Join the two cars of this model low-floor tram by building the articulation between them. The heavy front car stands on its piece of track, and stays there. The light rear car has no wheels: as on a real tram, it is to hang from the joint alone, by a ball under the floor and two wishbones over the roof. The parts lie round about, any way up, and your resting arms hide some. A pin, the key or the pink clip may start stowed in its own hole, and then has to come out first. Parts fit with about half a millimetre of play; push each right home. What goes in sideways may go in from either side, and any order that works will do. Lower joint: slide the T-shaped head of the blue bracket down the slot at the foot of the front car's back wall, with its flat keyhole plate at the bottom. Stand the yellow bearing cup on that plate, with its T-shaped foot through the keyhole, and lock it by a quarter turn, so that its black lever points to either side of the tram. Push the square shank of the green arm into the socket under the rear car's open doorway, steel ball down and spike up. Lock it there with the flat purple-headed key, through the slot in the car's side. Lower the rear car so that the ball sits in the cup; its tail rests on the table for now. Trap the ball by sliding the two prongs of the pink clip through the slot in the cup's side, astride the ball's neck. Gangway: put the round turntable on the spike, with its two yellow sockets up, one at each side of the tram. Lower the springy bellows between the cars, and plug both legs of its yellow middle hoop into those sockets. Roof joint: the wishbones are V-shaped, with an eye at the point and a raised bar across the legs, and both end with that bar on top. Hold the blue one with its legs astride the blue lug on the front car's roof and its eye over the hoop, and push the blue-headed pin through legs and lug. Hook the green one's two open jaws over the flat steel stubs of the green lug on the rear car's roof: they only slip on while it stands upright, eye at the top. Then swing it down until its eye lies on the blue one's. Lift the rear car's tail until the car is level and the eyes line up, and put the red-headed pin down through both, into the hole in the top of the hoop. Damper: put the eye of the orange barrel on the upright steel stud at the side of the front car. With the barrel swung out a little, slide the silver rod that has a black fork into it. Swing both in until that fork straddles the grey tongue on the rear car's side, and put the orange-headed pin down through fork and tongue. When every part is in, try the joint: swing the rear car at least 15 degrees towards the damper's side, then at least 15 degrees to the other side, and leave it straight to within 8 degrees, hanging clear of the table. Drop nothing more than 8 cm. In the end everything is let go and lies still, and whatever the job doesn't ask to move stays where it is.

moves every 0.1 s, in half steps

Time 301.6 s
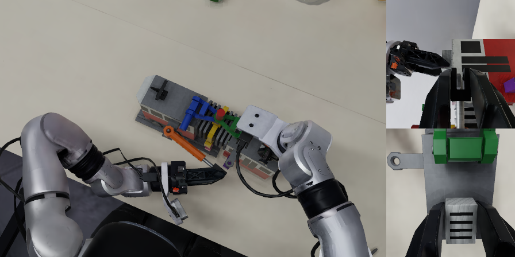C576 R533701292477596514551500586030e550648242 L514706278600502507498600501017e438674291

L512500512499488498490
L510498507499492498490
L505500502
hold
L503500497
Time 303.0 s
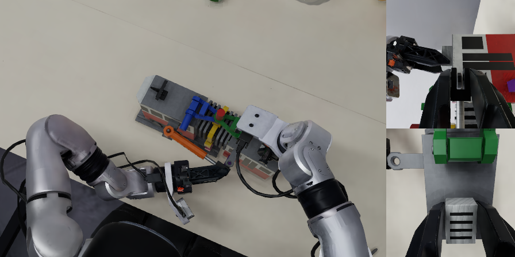C576 R533701292477596514551500586030e550648242 L516705279599501511498600502017e439676291

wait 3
L499500503
L500500504500498500490
L502500505500496500490
L503500507500494500490
L504500509500492500490
L504500509500492500490
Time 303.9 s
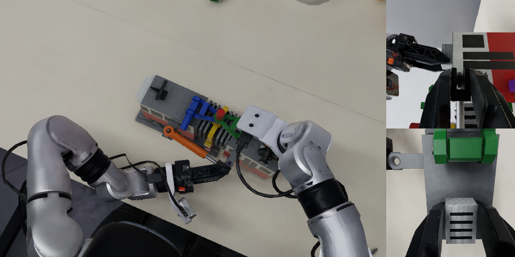C576 R533701292477596514551500586030e550648242 L516705280599501514499600501017e439677291

L504500509500492500490
L504500509501492502490
L502500505
hold
hold
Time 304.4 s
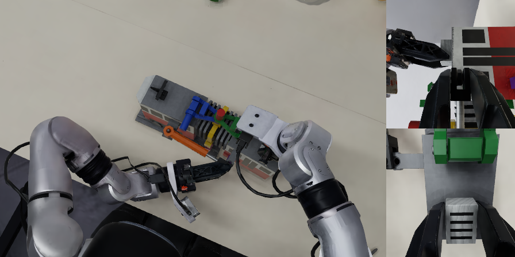C576 R533701292477596514551500586030e550648242 L517705281598502518498600501017e440677290

hold
hold
L503500503500496500490
L506500508500494500490
L507500512500492500490
L506500515500490500490
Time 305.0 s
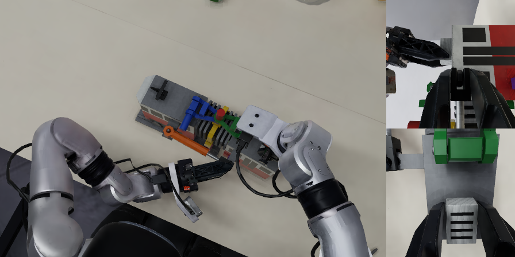C576 R533701292477596514551500586030e550648242 L518705282598502521498600501017e441678290

L503500512502492499490
L501500508
L500500504
hold
hold
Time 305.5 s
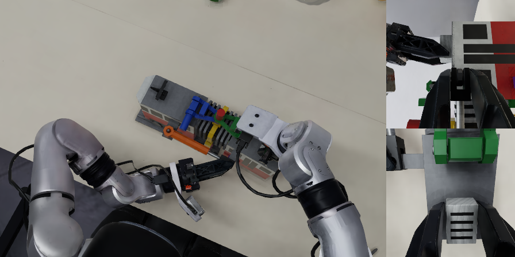C576 R533701292477596514551500586030e550648242 L518705283597502524498600501017e441679290

hold
R500500500500500500512 L501500502500500500514
R500500500500500500512 L500500500500500500510
R500500500500500500507 L500500500500500500507
hold
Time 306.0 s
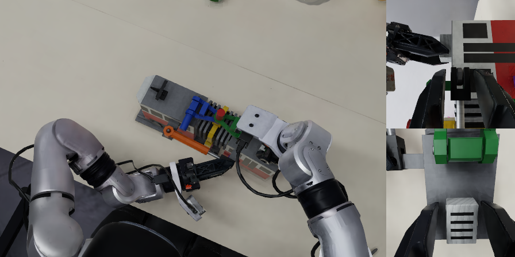C576 R533701292477596514551500586042e550648242 L518706283597501524498600501027e441679290

R503486497 L484500494
R507470495 L470500491
R510460493 L459498487
R512460493 L458498484
R521460489500496496500 L463486490492502501500
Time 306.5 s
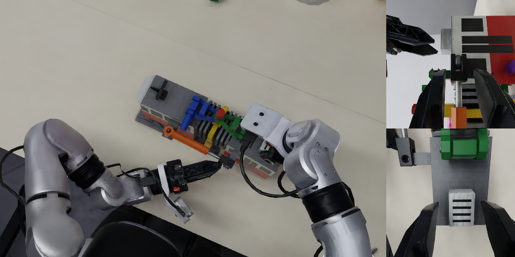C576 R534694291476596514551500586042e551645239 L512705283597502525498600501027e436677289

R529458487503490492500 L466476497485502505500
R550464465504476483500 L467454510469502509500
R568472446501464478500 L467444514458502514500
R585496419497450473500 L461434521449500518500
R590516406493442470500 L459434520442500521500
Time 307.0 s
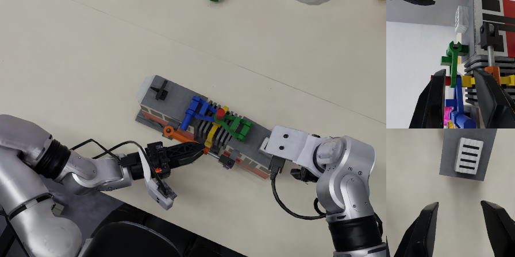C576 R548688280484598512532493595042e554643228 L503693290595517527488597480027e422660285

R589536400493438470500 L454440525441496524500
R585546399492438471500 L452446530443494525500
R579556402490438472500 L449456538446490526500
R577560403492440471500 L444456551451484528500
R578568404493440470500 L436462559453480532500
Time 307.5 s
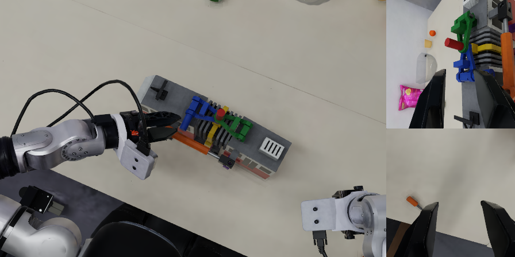C576 R567698259501600505490495599042e556647211 L491681298586546523472579445027e409649270

R581574401493442470500 L425462568454474534500
R571574408494446472500 L409466581453462538500
R563574411495450474500 L397468589454454540500
R550568425496458476500 L388474589454444540500
R542562436498464475500 L386478583456440539500
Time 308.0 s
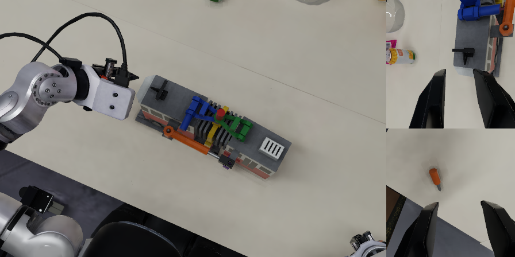C576 R581712241519598509455500589042e554649201 L471676315559577523473546416027e411647271

R530556450500472476500 L383484578461432535500
R524550459501478478500 L385490570465428529500
R517550475502484484500 L391496559469422520500e525498528
R514550487500490489500 L396502552472420515500e527498527
R509536492498496495500 L412498543479418503500
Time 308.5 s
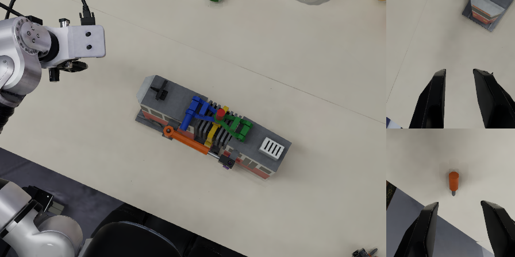C576 R585722237530594516444504583042e553650199 L449676327529593524515520403027e417645277

R503520492 L422492536486418493500
R501510487 L432502524491418480500
R499510487 L443504514498422470500
R497510488 L464500492508444453500
R496510486 L475494474518464442500
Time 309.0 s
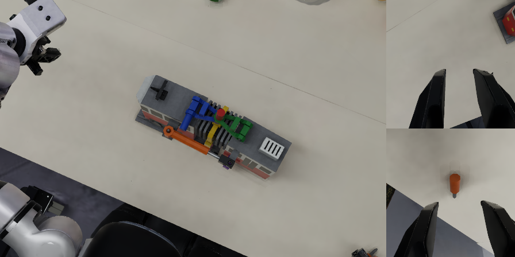C576 R586723237531594516444504583042e553650200 L436677332527590535563511423027e415646276

R498506490 L496486445521504443500
R499504494 L520478432523536448500
L516478432519548463500
L513486435510550474500
L509494461505534487500
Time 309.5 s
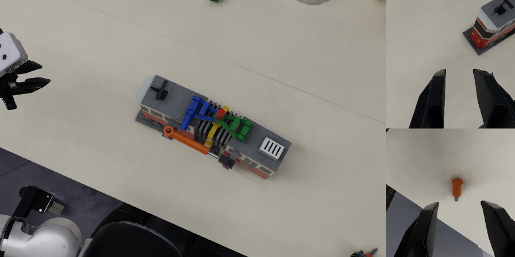C576 R585724235530594515444505583042e553650199 L434674317561570537551500414027e404650257

L505498482501516493500
hold
hold
hold
hold
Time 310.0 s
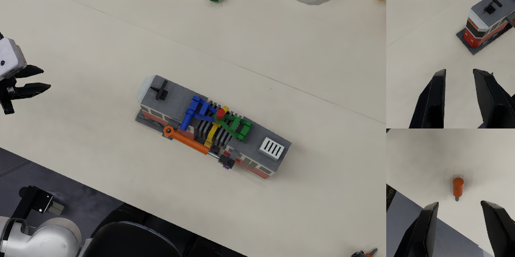C576 R586724235530594514444506583042e553650200 L435674316564569534547500412027e403650255

hold
hold
hold
R503510503501498502489
R506522504503498501489
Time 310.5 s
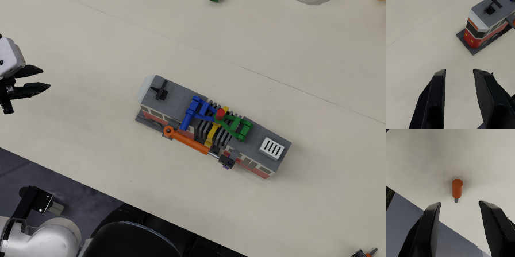C576 R586725236529594515443505582035e554650200 L435674316564568534548499412027e403650255

R509528505502498499493
R511528504
R510516502
R511514500
R509514500
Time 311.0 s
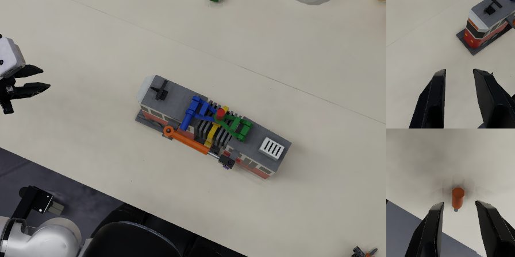C576 R587730236530594515442505581031e556652204 L435673316565568534548499412027e403650255

R507516501
R508514503
R506514504
R507514501
R504510500
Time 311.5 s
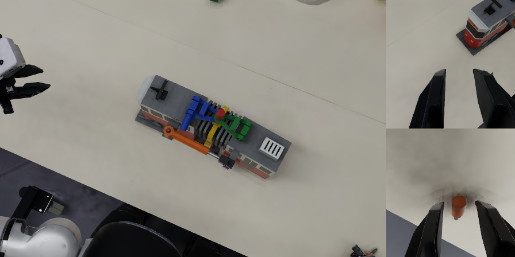C576 R588733237530594515441506581031e557653207 L435673316565568534548499412027e403650255

R504506500
hold
hold
hold
hold
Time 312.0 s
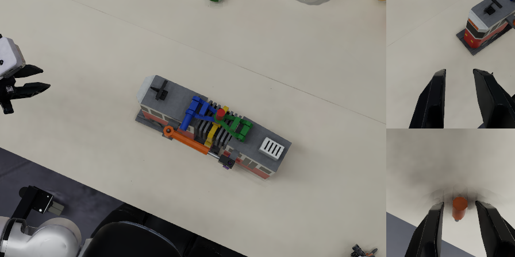C576 R588734237530594515442505581031e557653208 L435673316565568534548499412027e403650255

R499498498503502501469
R500498500502502499469
R500498500502502499484
R498500501500500500488
R498500501500500500488
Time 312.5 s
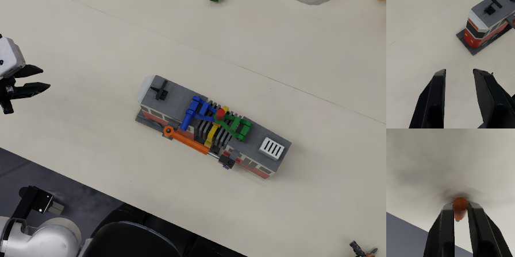C576 R588734237530594516443504582012e557653207 L435673316565568534548499412027e403650255

R500500500500500500488
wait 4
R500480500
R500462500
R493454505501502506490
R489458509501504513490
R471450524504516529490
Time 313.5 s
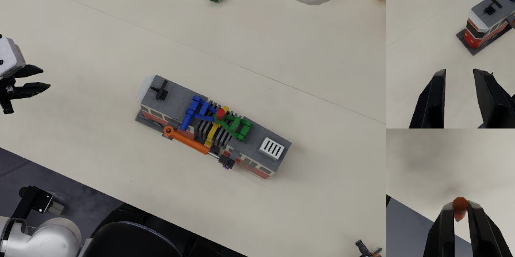C576 R587726238526595516446501584012e555651204 L435673316565568534548499412027e403650255

R457438536506526539490
R436430548508530549490
R423426554507530551490
R413426560507528551490
R408426564507526551490
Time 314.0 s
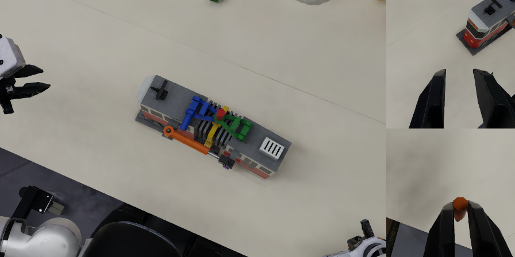C576 R575712247498599516470484594012e555650205 L435673316565568534548499412027e403650255

R399426568508526553490
R389422575507526556490
R380422579505526557490
R376422576502526560490
R374426575501526561490
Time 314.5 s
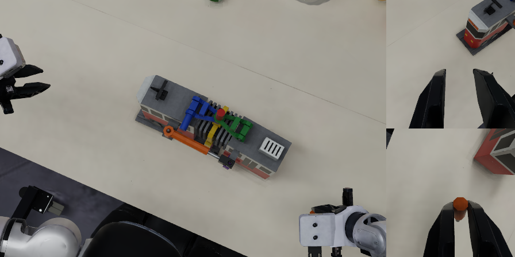C576 R552697261464590523499475597012e555648207 L435673316565568534548499412027e403650255

R374428575501526561490
R374434575499528562490
R372436576497530563490
R383450571494528562490
R395460564493528560490e508512542
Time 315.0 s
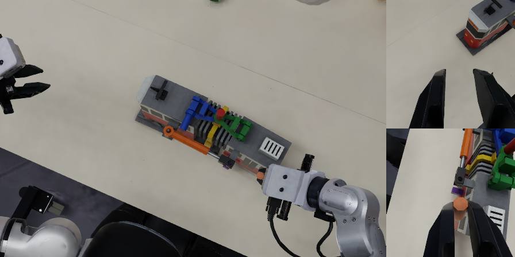C576 R526686277434568531530485594012e556647215 L435673316565568534548499412027e403650255

R422478552495524553490e508520534
R442486541498522545490
R464490531504516533490
R478506519501512528490
R488514512503504516490
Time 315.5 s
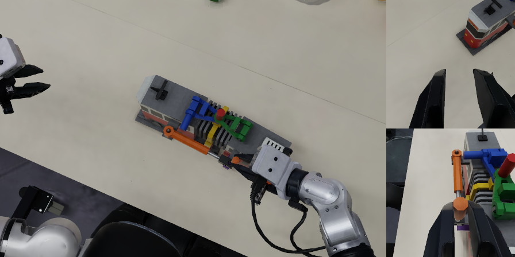C576 R517689283422549539546501589012e558651220 L435673316565568534548499412027e403650255

R491518508503500507490
R495508509
R498500505
R498494505505498498490
R497494503
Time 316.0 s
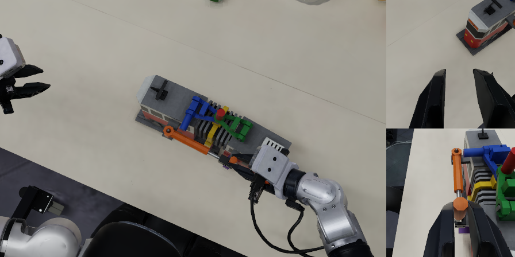C576 R516691283421547540546502589012e558652221 L435673316565568534548499412027e403650255

R497494503
R497492503
R497492503
R497494503
R496496502
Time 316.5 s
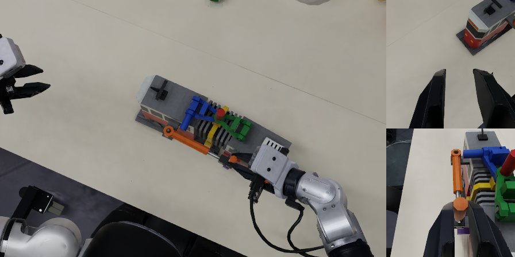C576 R516691284421547540546501589012e558652221 L435673316565568534548499412027e403650255

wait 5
R500502500
R500504500
R500506500
R500510500
R500512500
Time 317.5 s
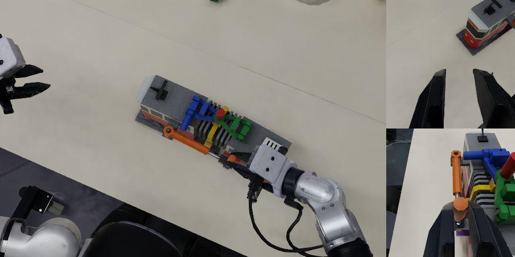C576 R516691284421547540545500589012e558653221 L435673316565568534548499412027e403650255

R500514500
R503514501
R504516500
R504516500
R504516498
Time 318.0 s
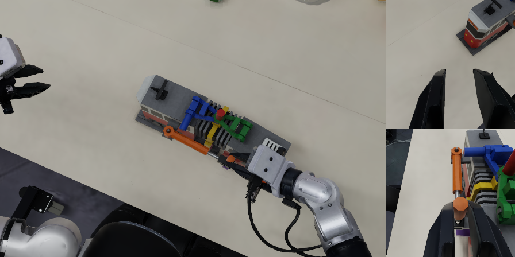C576 R515693284421547540545500589012e558654222 L435673316565568534548499412027e403650255

R504512498
R504510498
R504506498
R504506498
R504506498
R504506498
R503504501
